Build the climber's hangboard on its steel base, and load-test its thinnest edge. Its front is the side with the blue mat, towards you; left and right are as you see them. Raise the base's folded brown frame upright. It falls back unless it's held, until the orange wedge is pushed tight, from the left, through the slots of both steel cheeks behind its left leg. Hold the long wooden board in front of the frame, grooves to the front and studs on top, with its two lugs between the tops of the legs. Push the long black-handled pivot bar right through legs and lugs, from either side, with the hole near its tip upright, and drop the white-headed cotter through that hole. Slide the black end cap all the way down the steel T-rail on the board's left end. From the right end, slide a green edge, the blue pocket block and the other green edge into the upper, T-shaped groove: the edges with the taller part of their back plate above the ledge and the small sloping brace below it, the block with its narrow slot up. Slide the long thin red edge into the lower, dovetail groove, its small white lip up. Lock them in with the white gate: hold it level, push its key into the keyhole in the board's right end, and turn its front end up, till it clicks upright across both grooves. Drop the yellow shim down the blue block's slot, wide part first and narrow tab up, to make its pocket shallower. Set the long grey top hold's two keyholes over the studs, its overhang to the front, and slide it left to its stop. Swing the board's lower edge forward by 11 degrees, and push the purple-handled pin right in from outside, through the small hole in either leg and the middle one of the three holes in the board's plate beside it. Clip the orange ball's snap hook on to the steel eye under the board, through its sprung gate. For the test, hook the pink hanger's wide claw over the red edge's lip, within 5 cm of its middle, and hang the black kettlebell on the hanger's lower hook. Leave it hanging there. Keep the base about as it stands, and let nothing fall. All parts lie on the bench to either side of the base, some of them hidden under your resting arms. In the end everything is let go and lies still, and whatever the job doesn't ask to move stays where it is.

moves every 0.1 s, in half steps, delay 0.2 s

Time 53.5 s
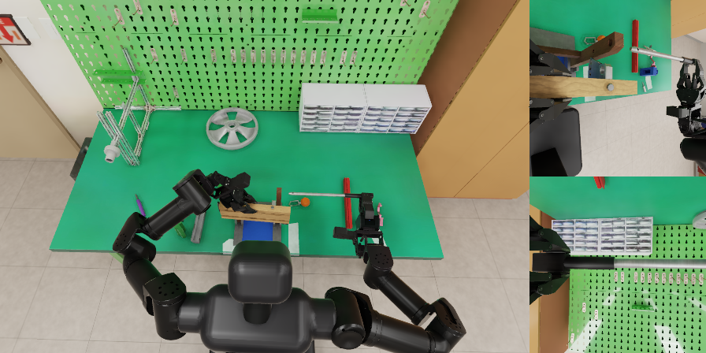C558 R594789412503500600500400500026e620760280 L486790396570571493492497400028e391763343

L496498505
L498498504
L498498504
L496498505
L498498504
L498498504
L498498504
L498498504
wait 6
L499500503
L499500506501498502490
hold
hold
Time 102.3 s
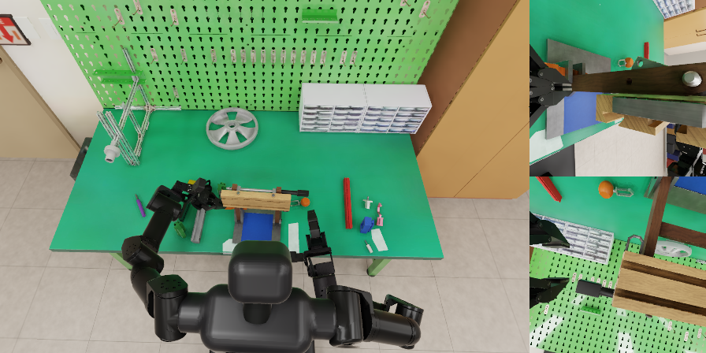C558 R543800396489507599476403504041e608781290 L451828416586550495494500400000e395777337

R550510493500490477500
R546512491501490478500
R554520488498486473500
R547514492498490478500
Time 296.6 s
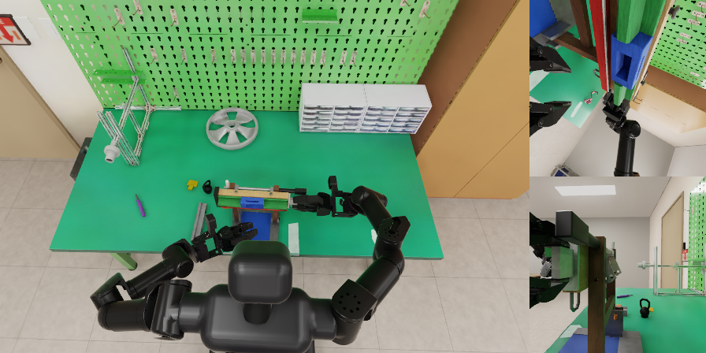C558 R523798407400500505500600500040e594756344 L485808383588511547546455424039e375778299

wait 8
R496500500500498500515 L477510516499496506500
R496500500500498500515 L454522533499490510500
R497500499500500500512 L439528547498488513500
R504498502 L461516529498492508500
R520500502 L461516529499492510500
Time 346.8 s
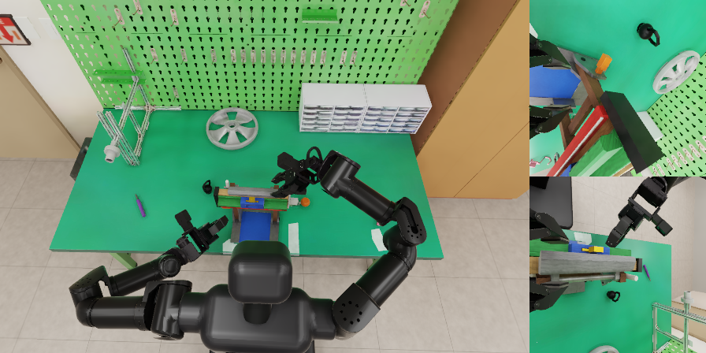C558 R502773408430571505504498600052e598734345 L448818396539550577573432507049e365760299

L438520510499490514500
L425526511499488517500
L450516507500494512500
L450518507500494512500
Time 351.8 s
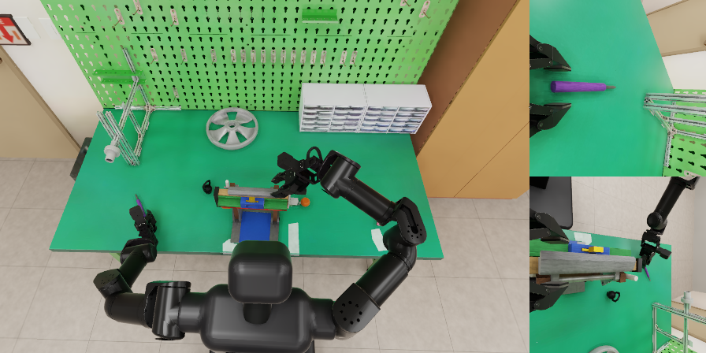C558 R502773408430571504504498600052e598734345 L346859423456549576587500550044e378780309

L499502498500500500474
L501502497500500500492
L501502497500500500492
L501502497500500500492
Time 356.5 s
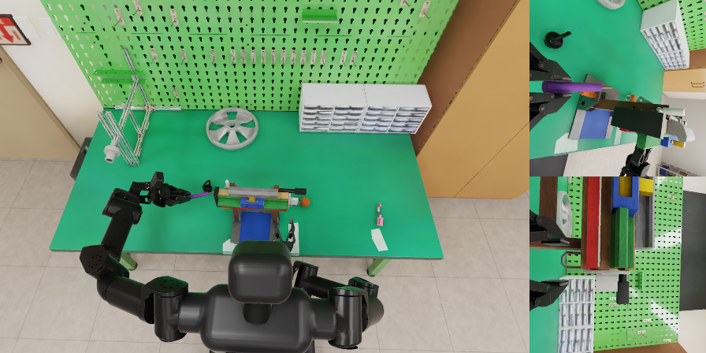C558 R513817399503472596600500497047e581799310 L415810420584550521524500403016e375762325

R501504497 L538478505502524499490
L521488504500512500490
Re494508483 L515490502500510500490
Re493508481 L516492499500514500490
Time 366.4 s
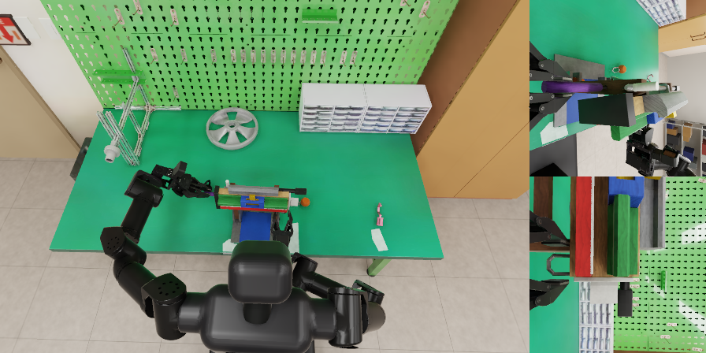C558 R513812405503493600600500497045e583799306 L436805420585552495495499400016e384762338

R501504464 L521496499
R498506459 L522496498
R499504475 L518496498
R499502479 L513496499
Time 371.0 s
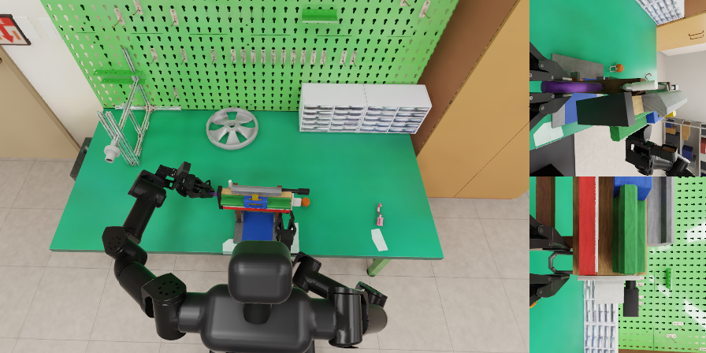C558 R517814406504497600600501496031e585798304 L440805420586551495494500400016e385762338

R498496497
R499496498
R499496498
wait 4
R499498498497498499500
R500498496496498500500
L507500500
R500498500497500499490 L512500500
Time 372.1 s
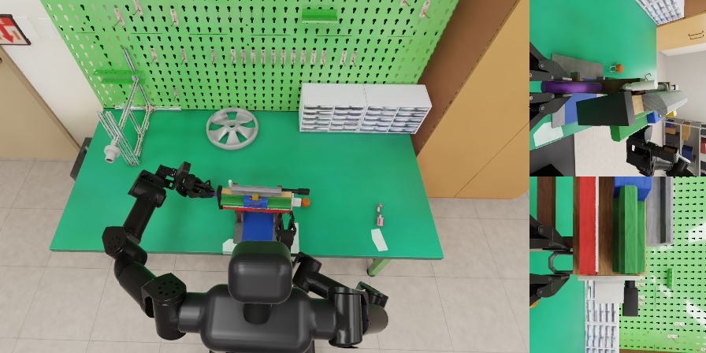C558 R517814406503498600600501497031e586798304 L440805420586551495494500400016e385762338

R498500501500500500504 L516500499
L518500498
R496498500 L521498499
R494496499 L521498499
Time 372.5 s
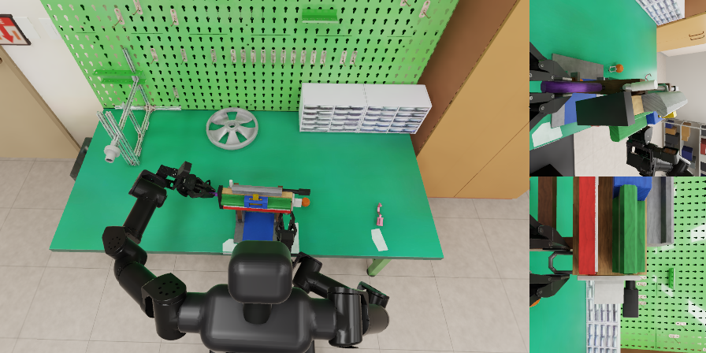C558 R518814406504499600600501496031e586798304 L441805420586551495495499400016e385762338

R493496500 L521498499
R492496498 L518498498
R490496499 L515498498
R490496499 L515498498
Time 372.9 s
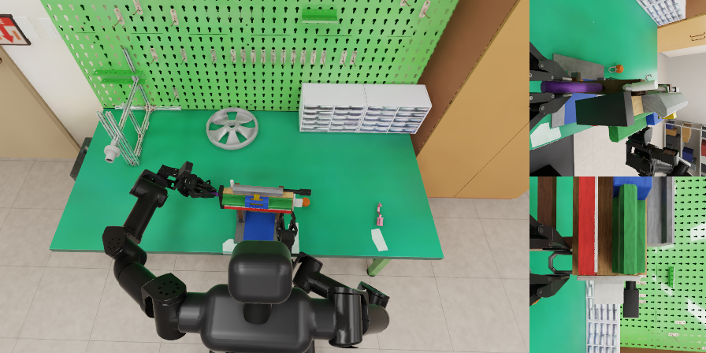C558 R518814406505499600600501495031e586798304 L442805420586552496495499400016e384762338

R490496499 L515498498
R490496499 L515498498
R490496499 L515498498
R490496499 L515498498
R490496499 L515498498
R490496499 L515498498
R490496499 L515498498
R490496499 L515498498
R490496499 L515498498
R490496499 L513496499
R490496499 L513494499
R490496499 L512492497
R490496499 L512490497
R490496499 L512490500
R490496499 L512488500
R490496499 L513486499
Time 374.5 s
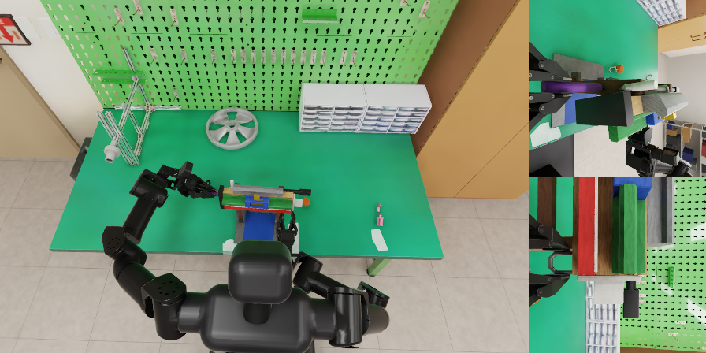C558 R518814406505499600600501495031e586798304 L442805420585552496496499400016e384762338

R490496499 L513484499
R490496499 L513486499
R490496499 L516488499
R490496499 L516490499
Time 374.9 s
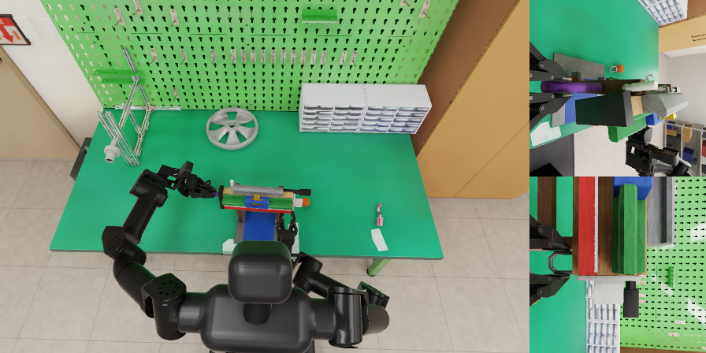C558 R518814406505499600600501495031e586798304 L442805420585552495496498400016e384762338

R490496499 L519490500
R490496499 L519490500
R490496499 L519490500
R490496499 L518490498
R490496499 L518490498
R490496499 L517490501
R490496499 L517490501
R490496499 L517490501
R489496497 L517490501
R490496499 L517490501
R490496499 L517490501
R489496497 L516490499
R490496499 L518490498
R490496499 L517490501
R490496499 L513492502
R489496497 L507494500
R489496497 L504496500
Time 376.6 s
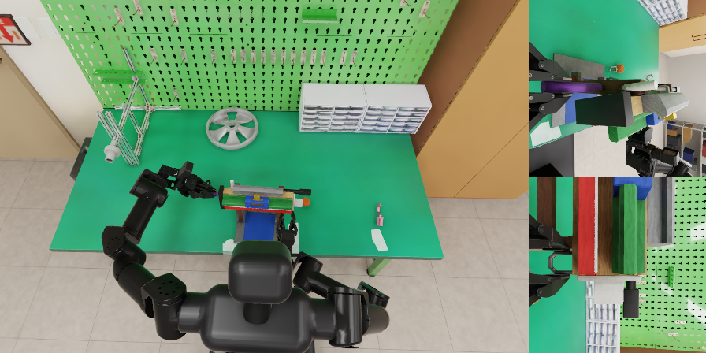C558 R518814406505499600600501495031e586798304 L442805420585552496496498400016e384762338

R490496499 L500498500
R490496499 L500496500501500497515
R490496499 L500496500499500498515
R490496499 L498500501500500500511
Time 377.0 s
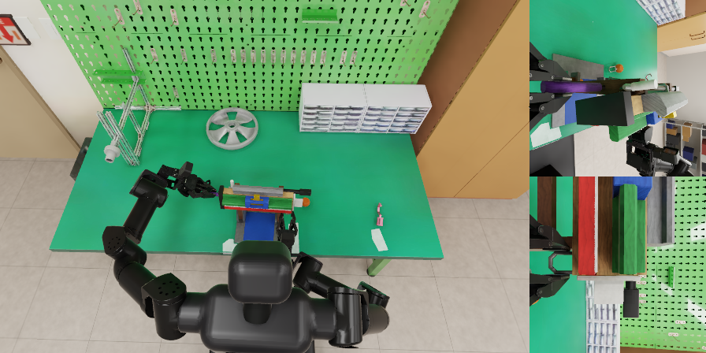C558 R518814406505499600600501495031e586798304 L442804420586550495494499400018e385762338

R490496499 L489510505
R490496499 L486510504
R490496499 L486510504499496506500
R490496499 L488508503
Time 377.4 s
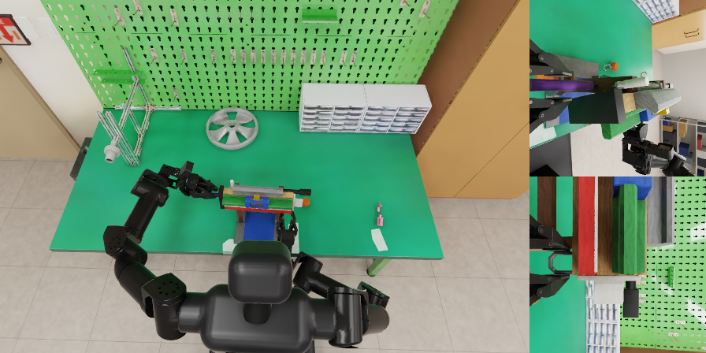C558 R518814406505499600600501495031e586798304 L444803419587549494493500400029e385762339

R490496499 L476494503
R490496499 L463482504
R490496499 L454474505
R490496499 L454472505
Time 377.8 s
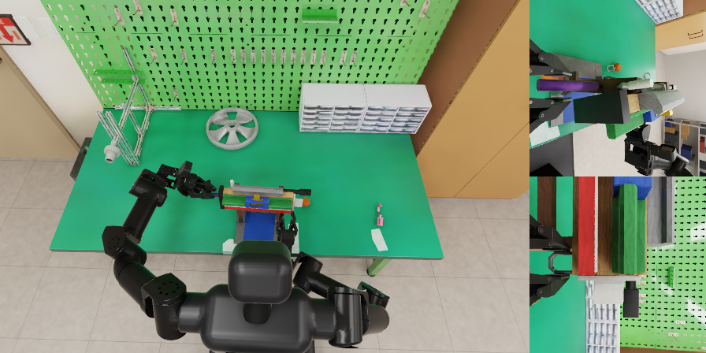C558 R518814406505499600600501495031e586798304 L441803420586551494494499400029e384762338

R490496499 L472484503
R490496499 L488494503
R490496499
R490496499
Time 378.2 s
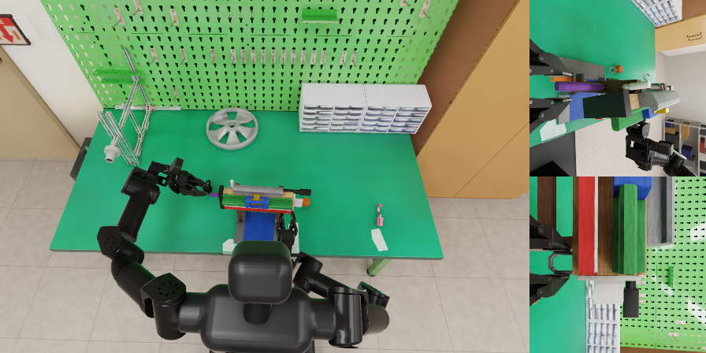C558 R518814406505499600600501495031e586798304 L434799420586551495494499400029e383760338

R490496499
R490496499
R490496499
R490498499
R490496499
R490496499
R490496499
R490496499
R490496499
R493496497498498501500 L510514501
R498498497 L519526500
R501496497498498501490 L521528499
R499498498497498499504 L520526497
L518520498
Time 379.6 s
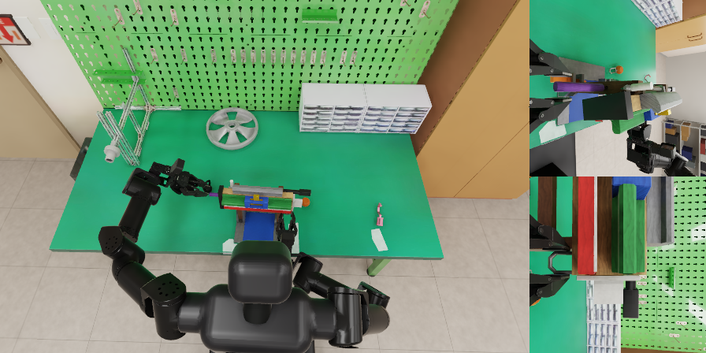C558 R518814405504499600600501496031e587797304 L436802420586551495494499400029e384761338

L518518498499502498500
L516516499
L515514498
L515512498
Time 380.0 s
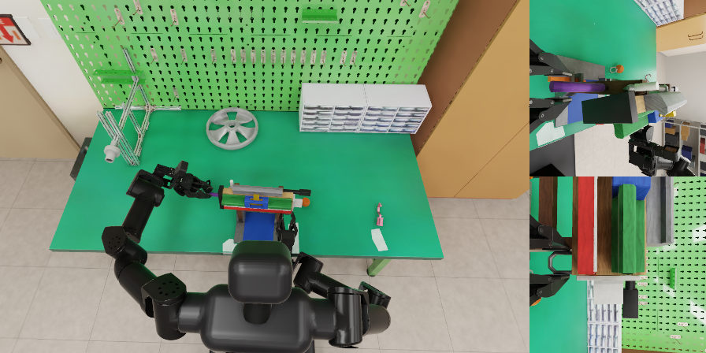C558 R518814405503500600600501497031e587797304 L438805420586550495494499400029e385762339

L518512498
L515510498
L510506496
L506504499
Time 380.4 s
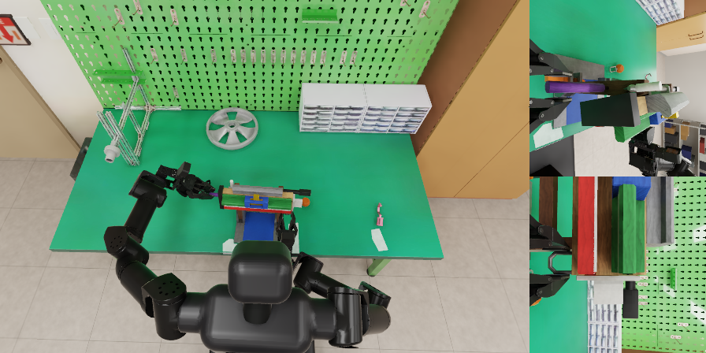C558 R518814405503500600600501497031e587797304 L440806420586550495494499400029e386763339

L504504500
L503504501
L503504501
hold
hold
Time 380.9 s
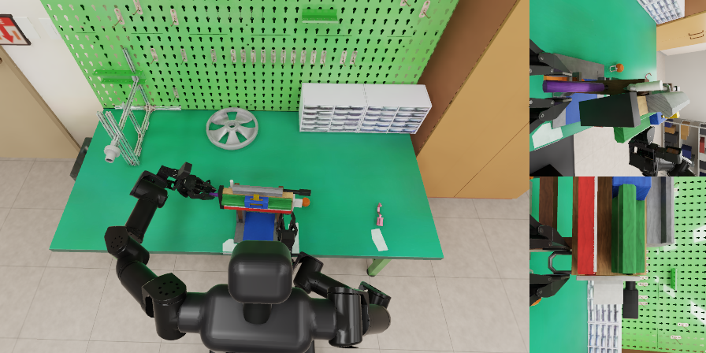C558 R518814405503500600600501497031e587797304 L441807420586550494494499400029e386763339

hold
R500500500501500502490
R500500500501500502504 L500500500500500500495
L500500500500500500495
L500500500500500500494
L500500500500500500494
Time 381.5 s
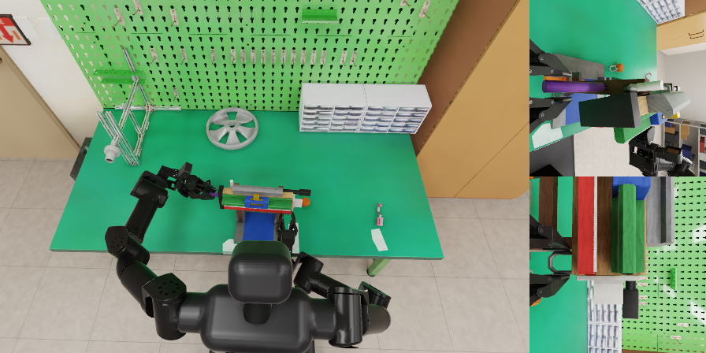C558 R518814405503500600600501497031e587797304 L441807420586550494494499400026e386763339

L500500500500500500494
L500500500500500500494
L500500500500500500494
L500500500500500500494
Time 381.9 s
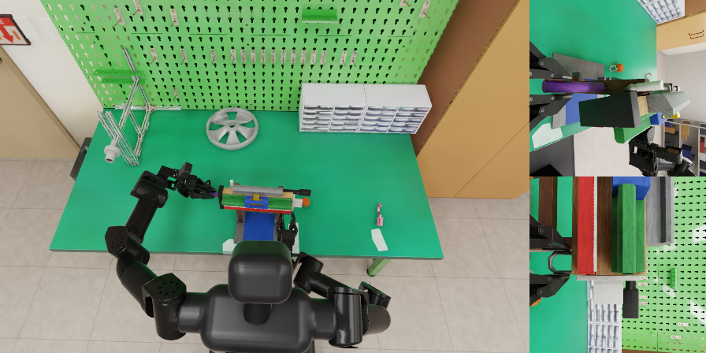C558 R518814405503500600600501497031e587797304 L441807420586550494494499400019e386763339

L500500500500500500494
L500500500500500500495
L500500500500500500495
L500500500500500500507
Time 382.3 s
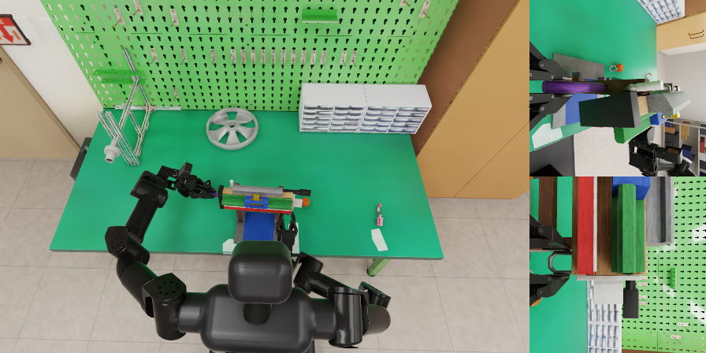C558 R518814405503500600600501497031e587797304 L441807420586550494494499400017e386763339

hold
hold
hold
L508498498
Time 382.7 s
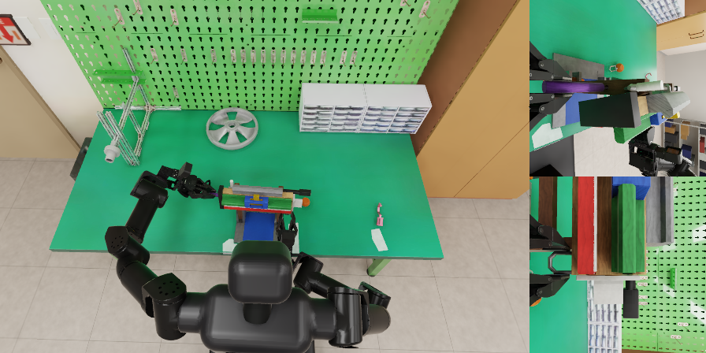C558 R518814405503500600600501497031e587797303 L441807420586550494494499400017e386763339

L513496499
L518496498
L515496498
L511496498
R500500500500500500490 L513496499
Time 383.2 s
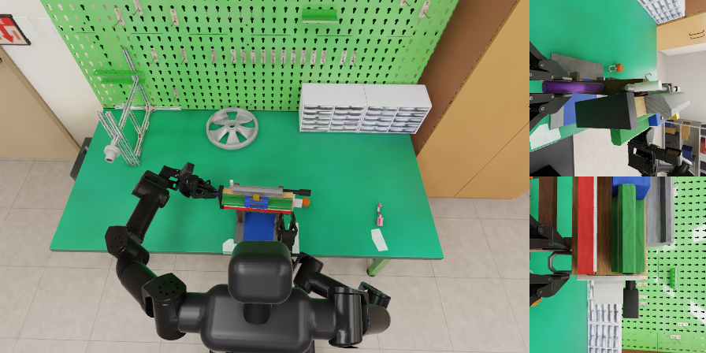C558 R518814405503500600600501497031e587797303 L443807420586551494494499400017e386763339

R500500500500500500504 L513496499
L508496498
L508496498
L506498499
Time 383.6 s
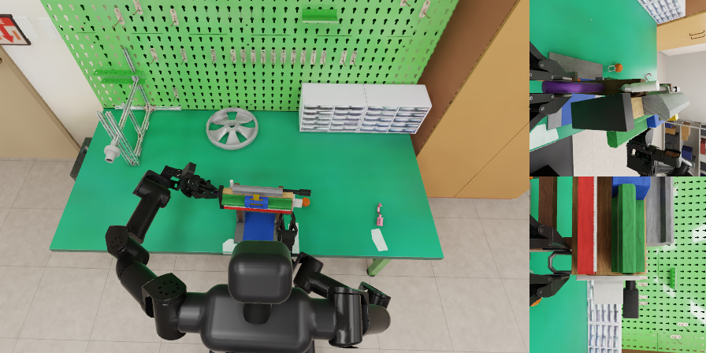C558 R518814405503500600600501497031e587797303 L444807420586551495495499400017e386763339

L506498499
L506498499
L506498499
L506498499
L506498499
L504498500
L504498500
L504498500
L504498500
L504498500
R500500500500500500515 L503498498502502499490
R500500500500500500515 L502498499
R501504476499500498512 L502498499500500500514
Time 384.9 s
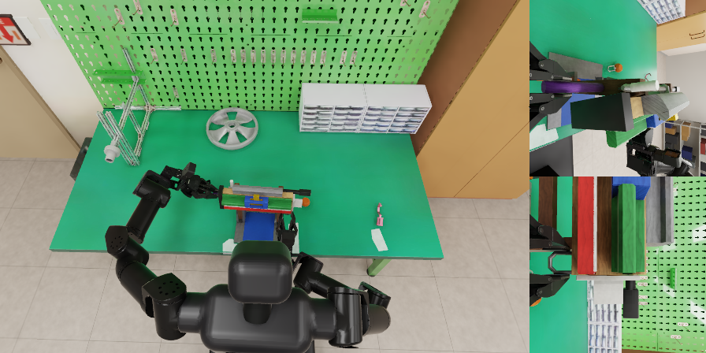C558 R518813405503500600600502497032e587797303 L445807420586551495494499400016e386763339

R507510451 L502498499500500500514
R504516434 L479486501500500500511
R504516434 L451478504
R515528474492488491500 L437468508
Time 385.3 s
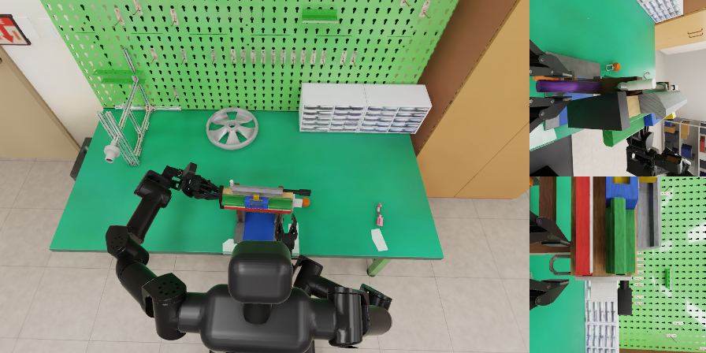C558 R517811399503498600600502497045e589797301 L445806419586550494493499400027e386763339

R527540514488474481500 L435464509
R545540538491470477500 L458478507
R548536543493470476500 L481490507
R551540544490470476500 L494498501
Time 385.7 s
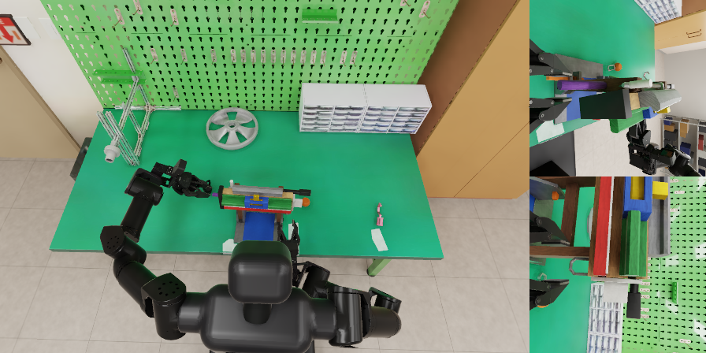C558 R518816396489503599599496511045e596792299 L436801420586550494493499400028e384761339

R552540546486470478500 L494498501
R556540550486472481500 L494498501
R557540552486472481500 L494498501
R559542553484474482516 L494500501
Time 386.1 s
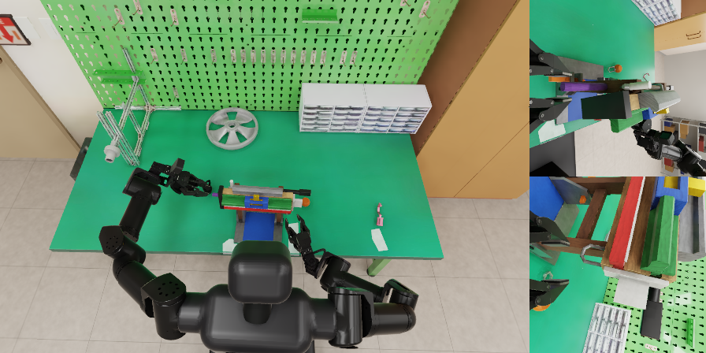C558 R524824404465514593592485536045e606782303 L435800420586550494494500400028e384760339

R560540555482476483516 L496500500
R546524540490488487511
R547524542489488490513e499494514
R542540542481480493510
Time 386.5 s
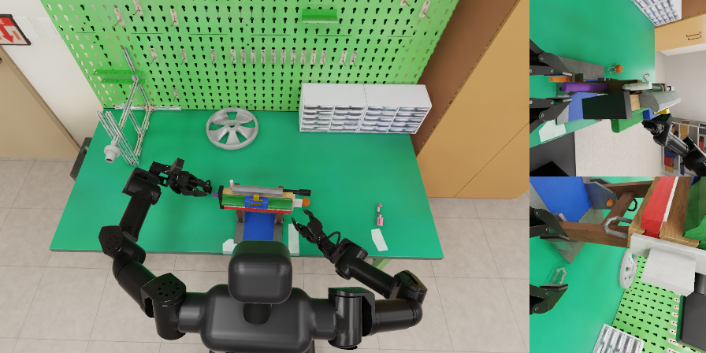C558 R532832412450528582581481556059e610775307 L434800420586551494494499400028e384760339

R549532545486488492507
R544528545485488495500
R544538545482484497500
R552536550483488496500
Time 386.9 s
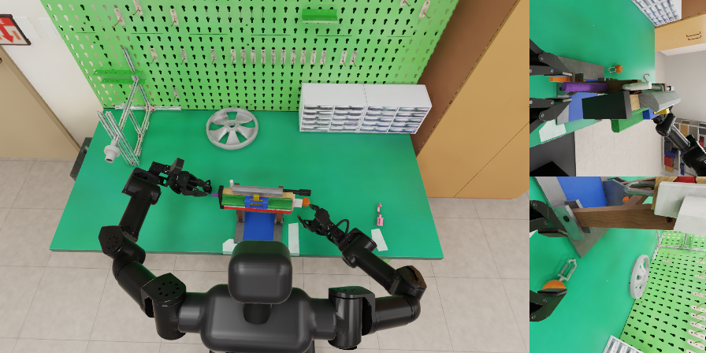C558 R538839419439540569570486570069e608775312 L434800420586551494494499400028e384760339

R544528545487492498500
R535524537488494500500
R529522529491496501500 Le498490504
R526516524491498501500 Le498490504
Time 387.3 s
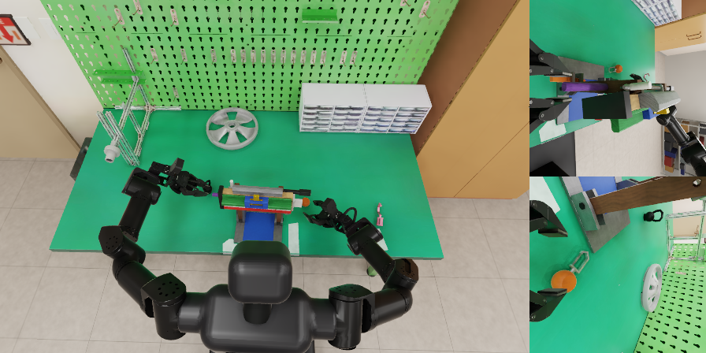C558 R545844426434546559563492577069e604776319 L434800420586551494494499400028e384760339

R523516519493500500500
R519512516496500500500
R516512511496498500500
R517512513
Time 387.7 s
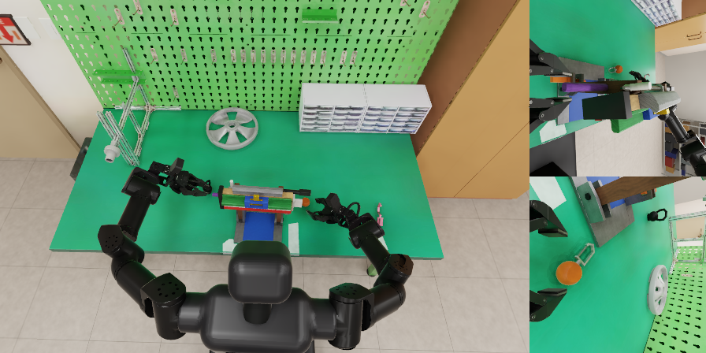C558 R548847430431548554560496580069e599778324 L434800421586551495494500400028e383759339

R517510513496500500500
R516512511494500501500
R515508509
R510504505
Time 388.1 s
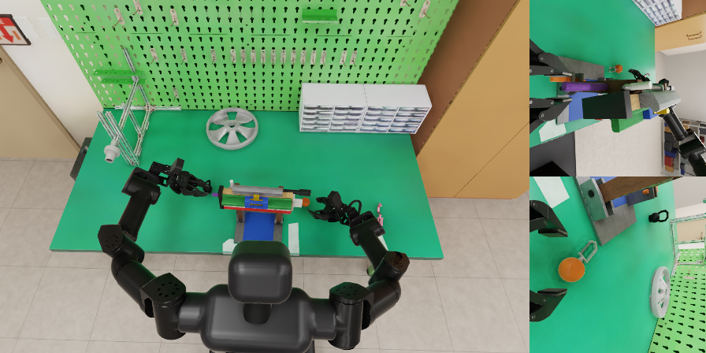C558 R549849432430549551558499581069e596778327 L435800420586551494494499400028e383759339

R510502501
R510504501
R510504501
R510504501
R507502500
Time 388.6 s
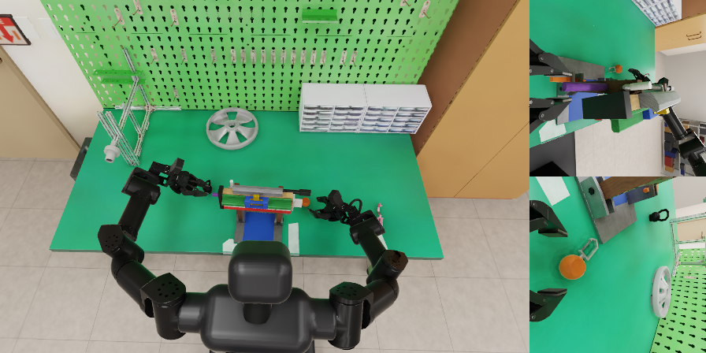C558 R550849433430550551558500581069e595779328 L434800420586551494494499400028e383759339

R504502500
R504502500
hold
hold
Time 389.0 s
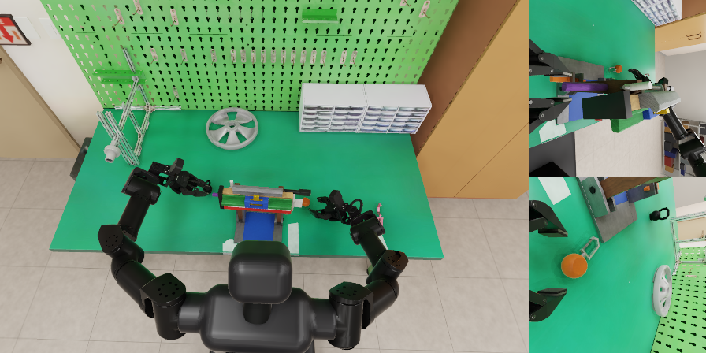C558 R551850433430550551559500581069e594779329 L434800420586551495494499400028e383759339

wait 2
R484516517501498497500
R469530533
R455526534
R461520529
R471516522
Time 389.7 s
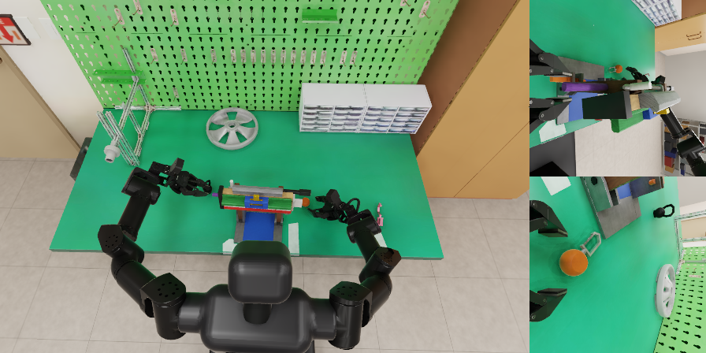C558 R548854436430551551559499581069e588780333 L434800420586551495494499400028e383759339

R470516521
R480508513502500499464
R488500507502500499464
R500498500500500500473
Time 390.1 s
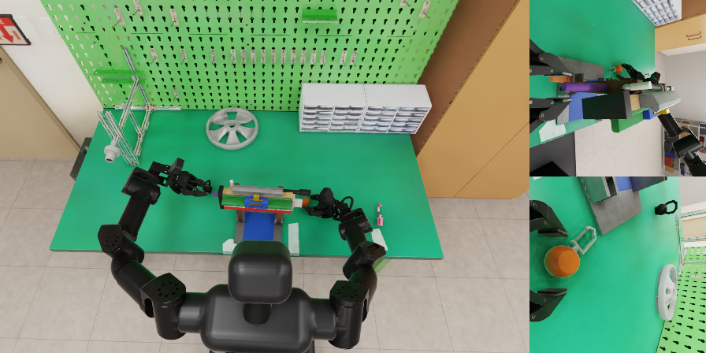C558 R543857440430551551558499581065e576782339 L434800420586551495494499400028e383759339

R502502499500500500489
R500500500500498500489
R497500499500498500489
R499482498
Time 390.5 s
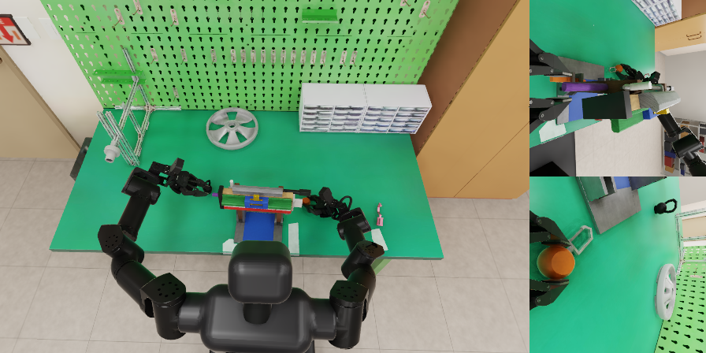C558 R542857441431550551559498581045e576782339 L434800420586551495494499400028e383759339

R501462497
R514440492
R516430488
R514454492
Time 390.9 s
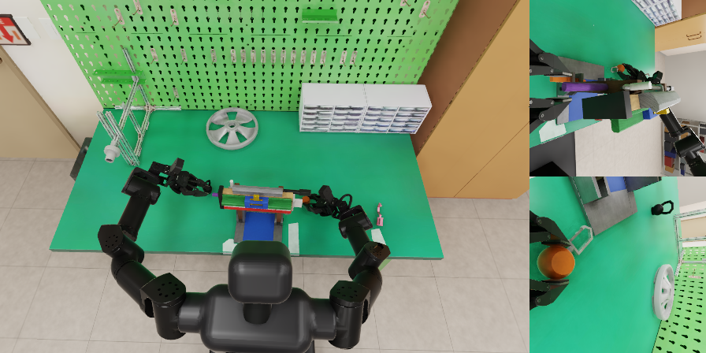C558 R542852441431551551558499581045e582780337 L434800420586551495494499400028e383759339

R506480499
hold
hold
hold
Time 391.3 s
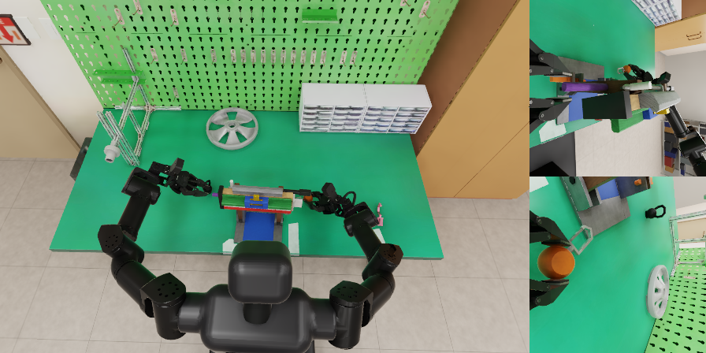C558 R544845439430551551558498582045e592777333 L434800420586551495494499400028e383759339

hold
hold
hold
hold
hold
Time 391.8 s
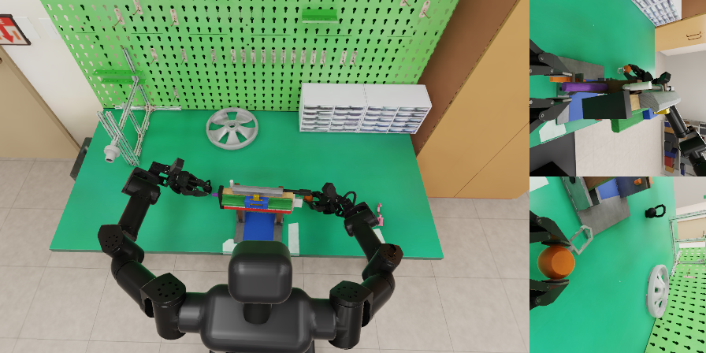C558 R544845439430551551558498581045e592777332 L434800420586551495494499400028e382758338

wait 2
R501488497501504509490 L503476482498494504500
R502476492502508518490 L507454465495488508500
R506476487501508521490 L507442451496488512500
R507486489501504513490 L509460464498492508500
R505484490501504513490 L511462460498490508500
R504476488501508521490 L512460450493484511500
